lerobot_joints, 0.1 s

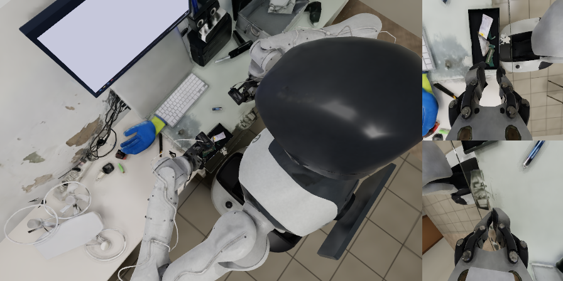R joints 5 -14 -8 -126 1 -24 71, 267 -209 96, -12 34 -93, 94 -26 -21, 0. L joints 38 -23 -30 -130 23 -39 -54, 259 118 111, -5 -54 -84, -99 10 0, 21. Camera 147 190 983, 14 -16 -98, -76 -65 0
{"right_j1.pos": 4.7, "right_j2.pos": -14.3, "right_j3.pos": -8.1, "right_j4.pos": -125.5, "right_j5.pos": 0.9, "right_j6.pos": -24.0, "right_j7.pos": 71.3, "right_grip.pos": 0, "left_j1.pos": 37.6, "left_j2.pos": -22.6, "left_j3.pos": -29.8, "left_j4.pos": -130.0, "left_j5.pos": 23.2, "left_j6.pos": -38.7, "left_j7.pos": -54.1, "left_grip.pos": 17}

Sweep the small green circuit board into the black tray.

{"done": true}
